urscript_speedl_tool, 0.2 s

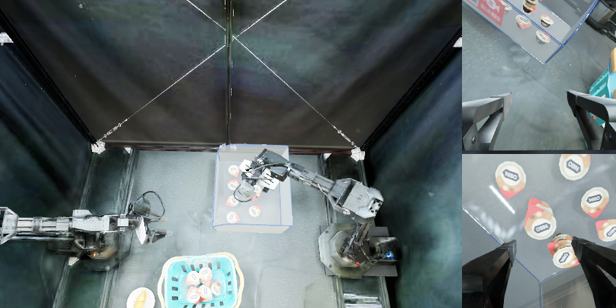R 116 1119 438, -6 100 -6, -81 -1 59, 61. L -220 1123 276, 84 53 13, 40 -44 -81, 62. Camera 1238, 1 89 46, 100 -1 0

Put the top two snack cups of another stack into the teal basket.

speedl(in_tool([-0.002, 0.007, 0.030, 0.00, 0.00, 0.00]), a=5) # right
rq_move(0) # right
speedl(in_tool([0.000, 0.000, 0.000, 0.00, 0.00, 0.00]), a=5) # left
rq_move(0) # left
